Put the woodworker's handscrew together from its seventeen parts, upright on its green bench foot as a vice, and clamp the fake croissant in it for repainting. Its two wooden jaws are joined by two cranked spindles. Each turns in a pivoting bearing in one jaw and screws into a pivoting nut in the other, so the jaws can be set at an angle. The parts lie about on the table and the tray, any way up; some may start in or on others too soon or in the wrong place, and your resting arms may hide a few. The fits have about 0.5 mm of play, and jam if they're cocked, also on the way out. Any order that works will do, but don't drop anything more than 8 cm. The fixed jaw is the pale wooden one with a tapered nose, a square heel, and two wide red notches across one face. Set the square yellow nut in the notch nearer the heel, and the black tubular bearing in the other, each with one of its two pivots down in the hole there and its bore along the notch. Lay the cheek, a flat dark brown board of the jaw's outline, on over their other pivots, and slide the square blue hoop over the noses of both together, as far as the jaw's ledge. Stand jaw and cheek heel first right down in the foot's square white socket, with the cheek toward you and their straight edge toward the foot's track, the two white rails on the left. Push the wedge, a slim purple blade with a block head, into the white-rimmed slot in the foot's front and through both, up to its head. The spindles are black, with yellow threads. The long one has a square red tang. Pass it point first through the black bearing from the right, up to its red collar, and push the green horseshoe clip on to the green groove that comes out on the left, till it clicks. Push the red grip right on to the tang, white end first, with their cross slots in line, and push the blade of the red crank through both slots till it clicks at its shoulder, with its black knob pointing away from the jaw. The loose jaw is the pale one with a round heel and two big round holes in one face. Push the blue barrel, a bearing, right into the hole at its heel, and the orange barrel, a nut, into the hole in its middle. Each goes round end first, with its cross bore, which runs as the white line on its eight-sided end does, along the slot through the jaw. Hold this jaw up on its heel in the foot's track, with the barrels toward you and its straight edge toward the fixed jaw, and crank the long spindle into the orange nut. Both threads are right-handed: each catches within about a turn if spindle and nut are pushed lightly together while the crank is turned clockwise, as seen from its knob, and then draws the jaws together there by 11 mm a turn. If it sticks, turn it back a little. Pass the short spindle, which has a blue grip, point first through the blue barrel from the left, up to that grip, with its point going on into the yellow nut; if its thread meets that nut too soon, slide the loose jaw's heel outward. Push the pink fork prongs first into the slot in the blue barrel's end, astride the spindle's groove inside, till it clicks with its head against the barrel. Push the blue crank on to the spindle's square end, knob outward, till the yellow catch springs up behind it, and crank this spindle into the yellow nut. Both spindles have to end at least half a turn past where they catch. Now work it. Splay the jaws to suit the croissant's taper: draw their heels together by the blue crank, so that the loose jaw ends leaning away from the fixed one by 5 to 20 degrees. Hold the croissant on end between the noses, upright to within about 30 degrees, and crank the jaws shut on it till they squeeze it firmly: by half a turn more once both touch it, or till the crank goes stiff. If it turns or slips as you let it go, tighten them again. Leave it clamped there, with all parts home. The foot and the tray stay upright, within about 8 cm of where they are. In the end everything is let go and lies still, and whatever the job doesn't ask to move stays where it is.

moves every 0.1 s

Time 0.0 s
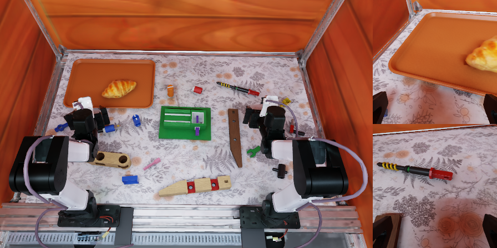C561 R574719388501547588600505496091 L407718383470540586595508530090

R500492499 L500493499
R500484497 L500486498
R499464493 L501469494
R498443491501499500500 L502452493500501500500
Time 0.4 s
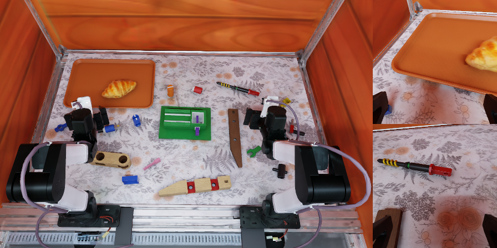C561 R574719386501550587600505496091 L407716382470541586595508530090

R493433487498498499500 L508445491497503499500
R489435482493496499500 L513448488493505499500
R483449472486494498500 L520461481486508498500
R481460463480493497500 L527472475480511498500
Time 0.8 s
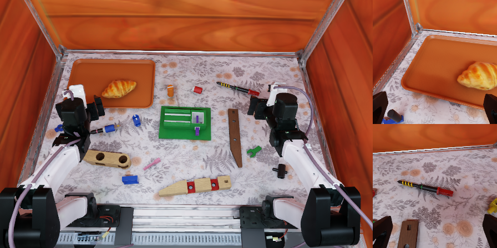C561 R571695383499547588600505498091 L409695380472538588596507528090

R479463457477492496500 L533474471477513497500
R479459453476491495500 L535470468476514497500
R480455449476491495500 L537466464476514497500
R481453446476491494500 L536464461476514497500
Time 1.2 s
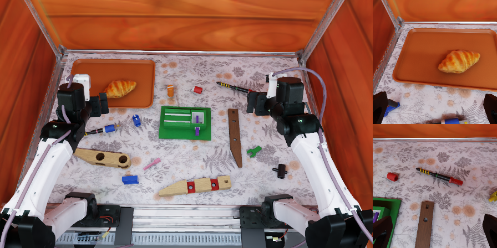C561 R562675373491563577600504508091 L421679374487555583599509510090

R483456445476492494500 L537464458475514496500
R485462447475493493500 L535464457474514496500
R493482457478496493500 L529476462476512497500
R500497466482499494500 L522488466478509498500
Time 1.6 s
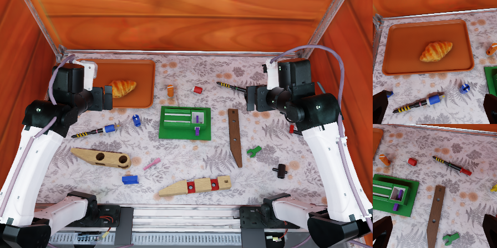C561 R555659362486574566598503518091 L432663366501567574600506494090

R505505473486501495500 L515498469481506499500
R504501481491501496500 L512497475485504499500
R503494488495501497500 L509495480489503499500
R502493491497502498500 L507493485492502499500
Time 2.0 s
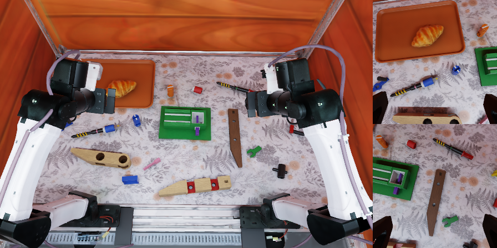C561 R556660357488581558598502519091 L436662360505576565599504488090

R503493494498502498500 L506493488494502499500
R503495495 L506493489495502499500
R503495497 L507493490495502499500
R503495497 L507491490496502498500
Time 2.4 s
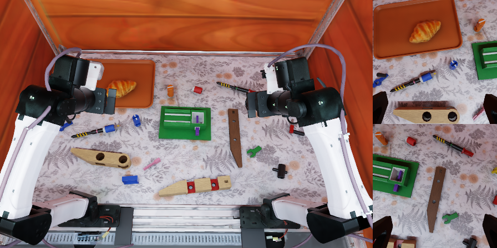C561 R556660356488582556598501519091 L437660359506578562599504485090

R503494498 L507491491496502498500
R502495498 L505494492497501499500
R502497499 L504496494497500499500
L502498495
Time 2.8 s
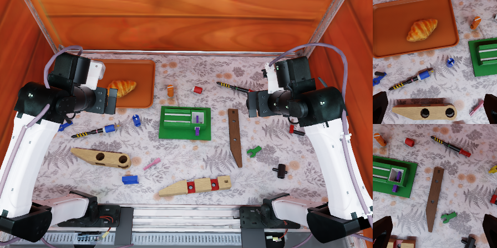C561 R556659356490582557599500517091 L438659358507580560599503484090

L501498496
L502497496
L501496496
L501496497
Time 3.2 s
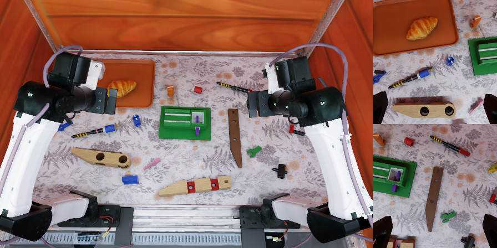C561 R556659355490582557599500517091 L438659357507580559599503484090

L501498498
hold
hold
hold
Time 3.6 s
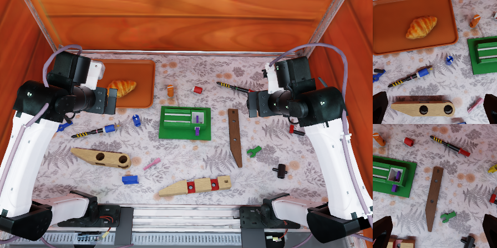C561 R556659355490582557599500517091 L439658356507581559599502485090

hold
hold
R502504504501502500460
R505509507501505500460
R512520514502511500474
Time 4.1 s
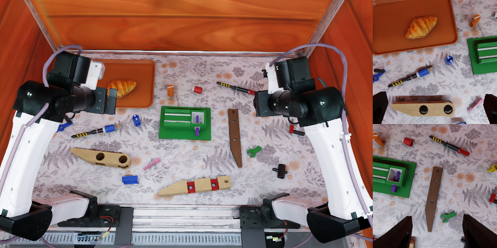C561 R557659356491582557599500516051 L439658356507581559599502485090

R518531520503516500494
R517525519504514500500
R520520522508516500500
R522517525511518500500
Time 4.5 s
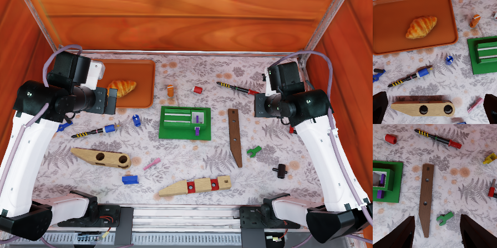C561 R561671360500583555600498503046 L439658356507581559599502485090

R522520524509518500500
R523522525509519500500
R524522528510520500500
R523524526509519500500
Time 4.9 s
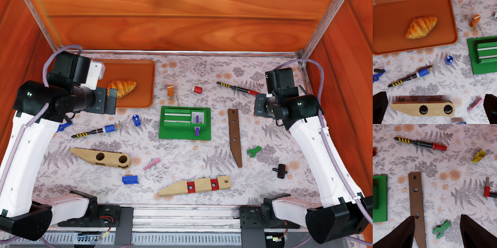C561 R566679365510581558599497486046 L439658356507581559599502485090

R524527527508520500500
R525529529508521499500
R524527527507520499500
R525529526507520499500
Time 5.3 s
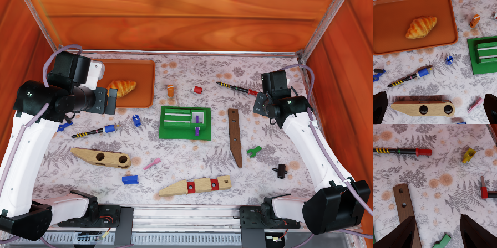C561 R572689372521579557595497469046 L439658356507581559599502485090

R526529526508521499500
R525528523507520499500
R526530524507520499500
R527530524508521499500
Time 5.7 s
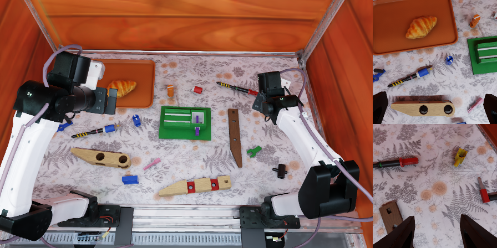C561 R577698379531577555588498453046 L439658356507581559599502485090

R526528521507520498500
R527531521507521498500
R528531521507521498500
R528529518506520498500
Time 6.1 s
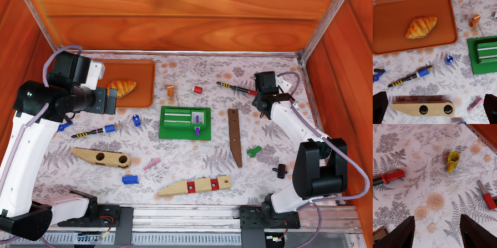C561 R583708386542575551579498438046 L439658356507581559599502485090

R528531517506520498500
R528528518507520498500
R527525519507519497500
R525519518507515497500
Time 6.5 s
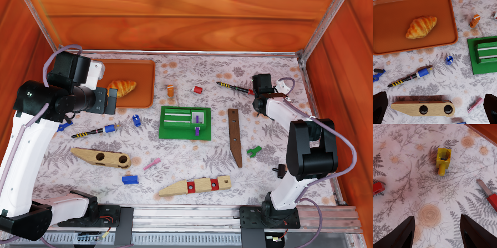C561 R589719390550575544568497426046 L439658356507581559599502485090

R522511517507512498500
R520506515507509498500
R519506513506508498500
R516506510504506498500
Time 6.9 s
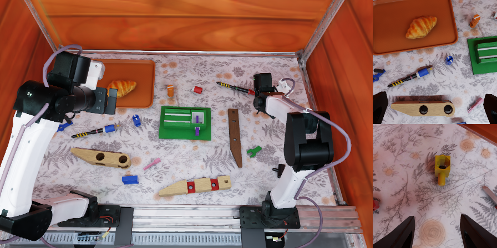C561 R592723394553573543562500422046 L439658356507581559599502485090

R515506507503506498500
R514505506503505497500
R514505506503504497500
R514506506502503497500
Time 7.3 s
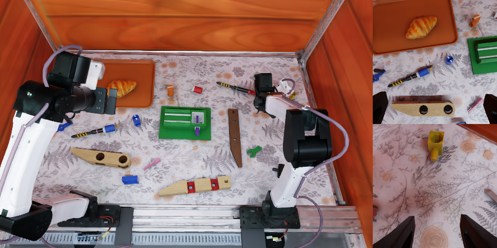C561 R594725395554572543561501421046 L439658356507581559599502485090

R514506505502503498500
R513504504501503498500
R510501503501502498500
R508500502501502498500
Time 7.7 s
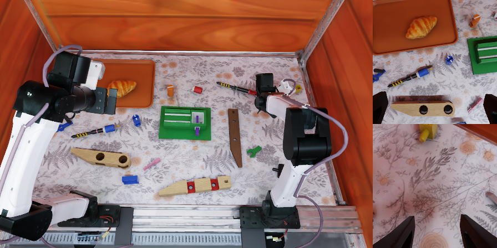C561 R595726396555572542560502420046 L439658356507581559599502485090

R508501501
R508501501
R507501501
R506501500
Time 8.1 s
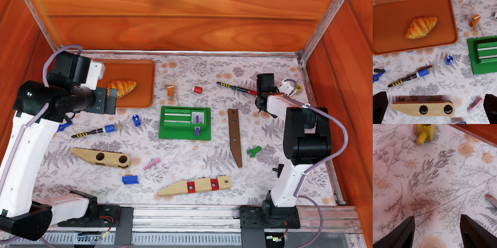C561 R597726396556572542559502419046 L439658356507581559599502485090

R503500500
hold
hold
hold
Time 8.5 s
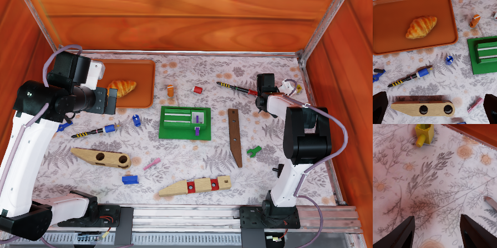C561 R597726397557571542558502418046 L439658356507581559599502485090

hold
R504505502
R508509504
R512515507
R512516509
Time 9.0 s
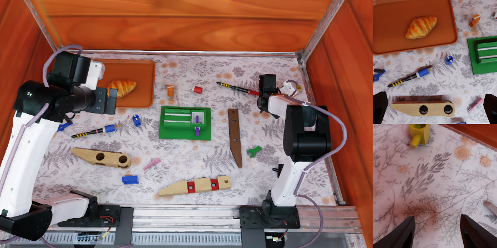C561 R601729397558571540557500418046 L439658356507581559599502485090

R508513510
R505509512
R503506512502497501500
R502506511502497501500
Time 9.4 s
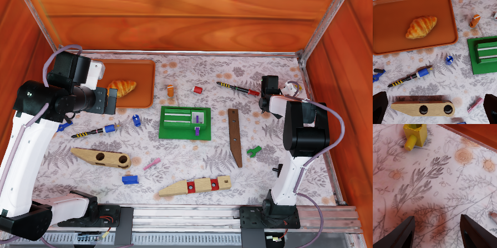C561 R604732399559570540556500417046 L439658356507581559599502485090

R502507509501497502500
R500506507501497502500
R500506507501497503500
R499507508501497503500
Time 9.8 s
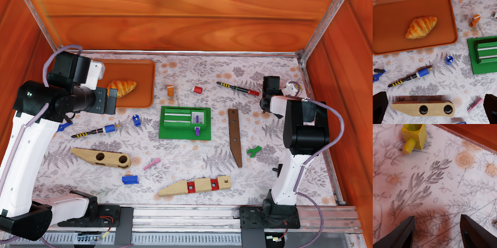C561 R606733400560569541557500418046 L439658356507581559599502485090

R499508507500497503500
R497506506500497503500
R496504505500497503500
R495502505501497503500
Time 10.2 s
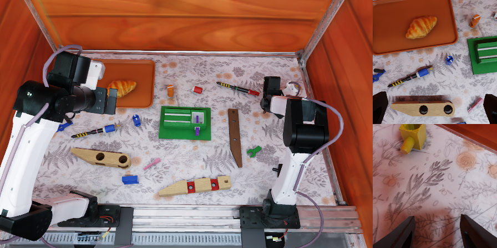C561 R607735401560569541557499418046 L439658356507581559599502485090

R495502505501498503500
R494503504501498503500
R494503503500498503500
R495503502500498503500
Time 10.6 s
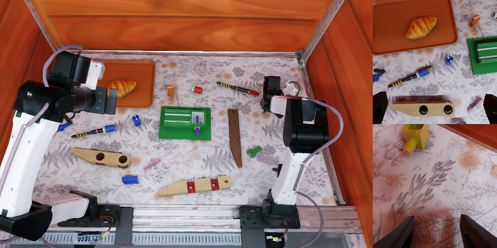C561 R606735402559569541557500418046 L439658357507581559599502485090

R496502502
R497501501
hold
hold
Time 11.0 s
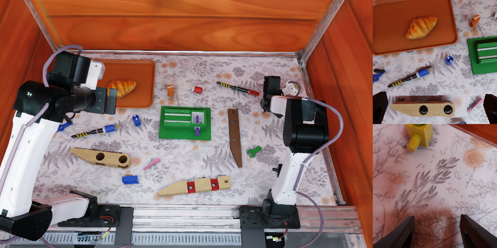C561 R605735402557570542558501419046 L439658357507581559599502485090

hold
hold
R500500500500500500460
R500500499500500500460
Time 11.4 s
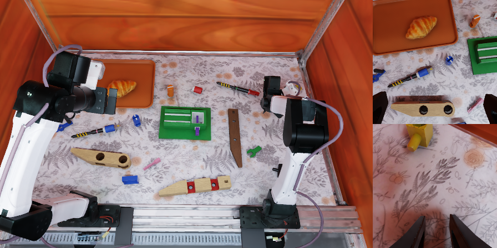C561 R605735402557570542558502419014 L439658357507581559599502485090

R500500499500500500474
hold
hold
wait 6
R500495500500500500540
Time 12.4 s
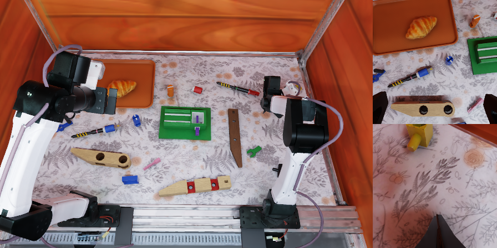C561 R605735402557570542558502419007 L439658357507581559599502485090

R500489500500501500540
R500480506500505500525
R500470512500509500500
R502465522500516500506
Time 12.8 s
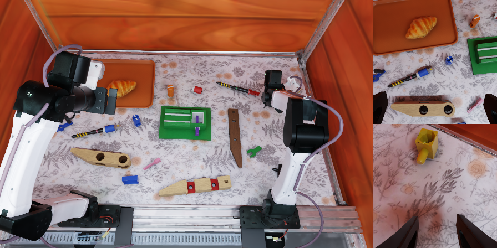C561 R606728407558570543555505417040 L439658357507581559599502485090

R502472522498522500506
R502489515493524500500
R502502502490523500500
R503507490489519499500
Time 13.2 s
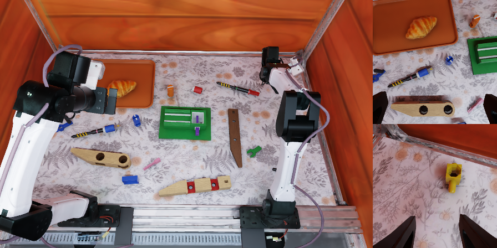C561 R606720421563570535539510409044 L439658357507581559599502485090

R508509486489516498500
R510509486491512497500
R511510489492510497500
R511509489493508497500
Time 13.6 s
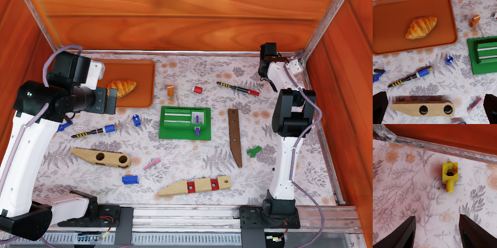C561 R607722422565571527531508405044 L439658357507581559599502485090

R511509491494506496500
R512508490494505496500
R514508490495505496500
R515508491495504496500
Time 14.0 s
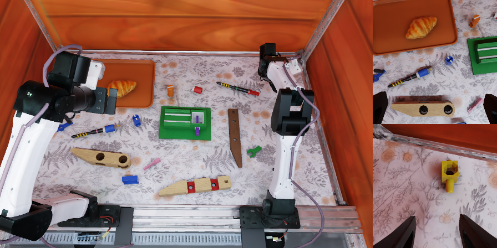C561 R608724422565572525529506405044 L439658357507581559599502485090

R514506491496504496500
R511505491496504496500
R508504491495503496500
R507504492495503496500
